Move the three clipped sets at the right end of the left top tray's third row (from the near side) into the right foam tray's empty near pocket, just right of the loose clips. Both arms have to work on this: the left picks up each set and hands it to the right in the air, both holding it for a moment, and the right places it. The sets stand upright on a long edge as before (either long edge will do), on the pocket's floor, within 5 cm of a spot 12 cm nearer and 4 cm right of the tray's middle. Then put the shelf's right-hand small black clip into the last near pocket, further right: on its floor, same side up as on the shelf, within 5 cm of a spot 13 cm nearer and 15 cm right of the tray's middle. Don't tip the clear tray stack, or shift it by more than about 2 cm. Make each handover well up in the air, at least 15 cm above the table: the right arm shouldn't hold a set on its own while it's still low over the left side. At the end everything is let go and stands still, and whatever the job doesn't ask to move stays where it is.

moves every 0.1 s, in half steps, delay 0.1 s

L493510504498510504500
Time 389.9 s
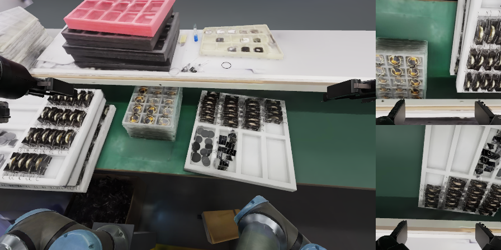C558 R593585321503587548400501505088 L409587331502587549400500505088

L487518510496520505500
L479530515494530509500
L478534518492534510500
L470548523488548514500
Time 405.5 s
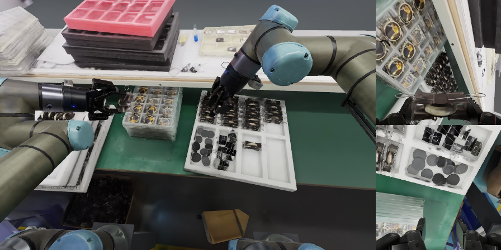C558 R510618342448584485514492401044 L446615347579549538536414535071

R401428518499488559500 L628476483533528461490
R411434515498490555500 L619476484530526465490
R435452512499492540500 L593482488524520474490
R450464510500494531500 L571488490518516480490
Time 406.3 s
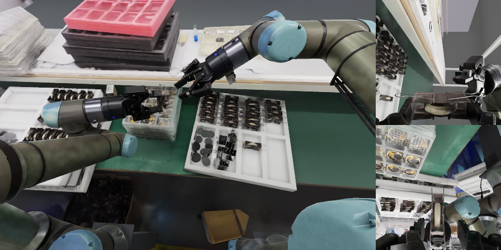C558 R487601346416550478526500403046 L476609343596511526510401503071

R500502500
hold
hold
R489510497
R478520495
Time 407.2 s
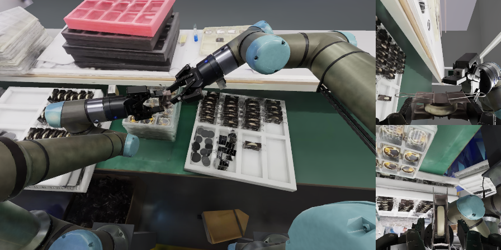C558 R479608344416550477526500403046 L476609343596511526510401503071

R486512497
R493506497
R500500500500500500460
R499502498500500500460
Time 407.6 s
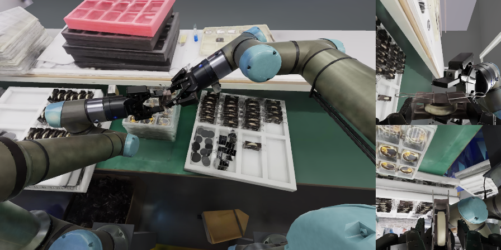C558 R477609343416550477526500403045 L476609343596511526510401503071

R499502498500500500460
R499500498500500500471
R500500500500500500480
R500500500500500500480
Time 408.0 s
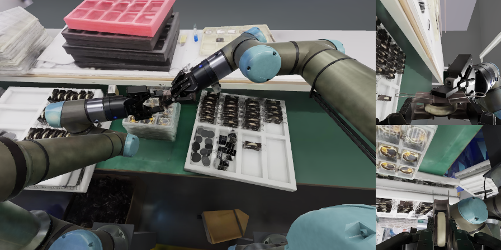C558 R477609343416550478526500403021 L476609343596511526510401503071

R500500500500500500480 L500500500500500500517
L500500500500500500517
L497500499500500500517
L497500499500500500513
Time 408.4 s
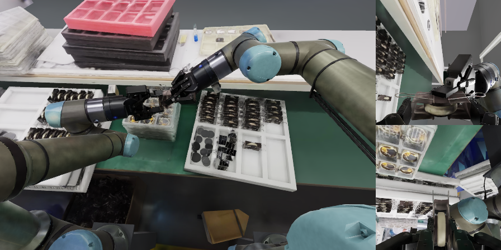C558 R477609343416550478526500403021 L476609343596511526510401503088

R511500503 L486498497
R522502505 L474498492
R549508512501502497490 L446498488497498502500
R567514513500502493490 L427500488495496503500
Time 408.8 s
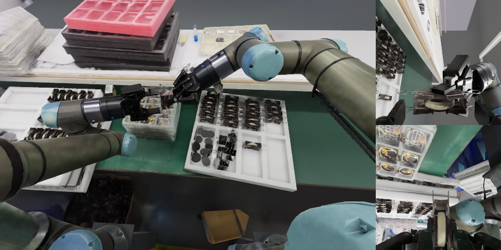C558 R481610344417550477526500403021 L472608342596511526511401503088

R587532501501506474490 L398508499482484516500
R597548486501510455490 L386520509471474525500
R605562476503514440490 L372526517461466533500
R607566472503514435490 L369530519460464534500
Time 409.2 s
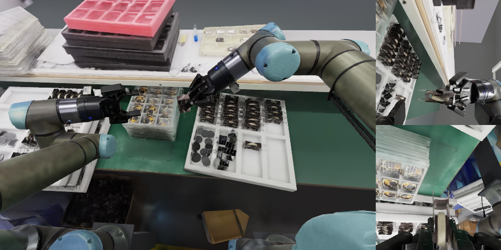C558 R498618343430569482520495402021 L452611343589529536522405522088

R606568470503514435490 L367530520458462535500
R608568469503514435490 L366530518458462535500
R608566469503514435490 L367530520458462535500
R608566469502514433490 L366528518456464536500
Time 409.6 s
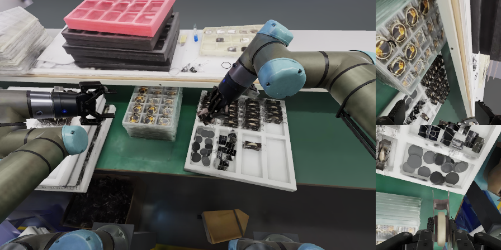C558 R518631337463592488508490401021 L427617347569558543533422553088

R608566469502514433490 L366530518456464536500
R608566469503514435490 L366530518456462536500
R608564469503514435490 L364532519458462535500
R608562469503514435490 L364530519458462535500
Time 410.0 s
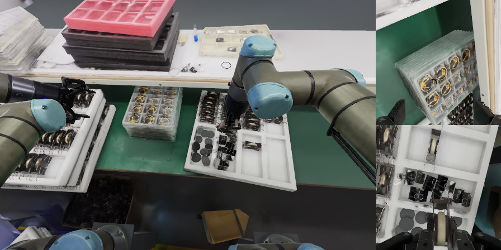C558 R538643331504599491495491401021 L403622350543582537532448579088

R606562470501512436490 L365530517458464535500
R603562470501512436490 L369530516458464535500
R594558473501512441490 L380528515460466531500
R586554476503512447490 L389526514464468529500
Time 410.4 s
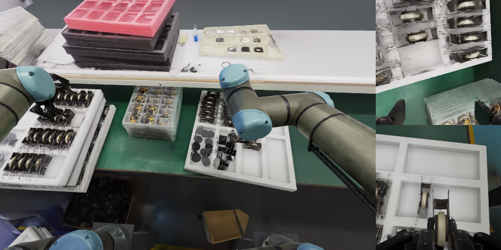C558 R559655325546588489483497402021 L377627354514598518519480596088

R560554482501508464490 L416520509473476521500
R538554489500504477490 L439516507480482517500
R514542496499502491490 L455512504486488511500
R506532499 L455512506486488511500
